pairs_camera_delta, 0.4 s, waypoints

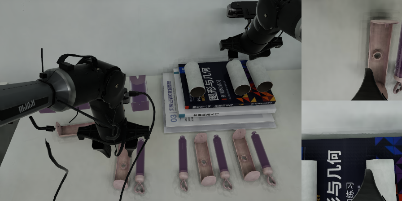R 243 -123 682, 2 22 98, 100 -4 -1, 50. L -71 112 569, 5 67 74, 100 -2 -5, 41. Camera 565, -4 -67 -74

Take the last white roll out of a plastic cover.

R: position x=-3 y=-2 z=-4 rotation rx=+0.1 ry=-0.3 rz=-0.1 grip=-1 | L: position x=-1 y=-21 z=+12 rotation rx=+3.4 ry=-0.1 rz=-0.7 grip=-1
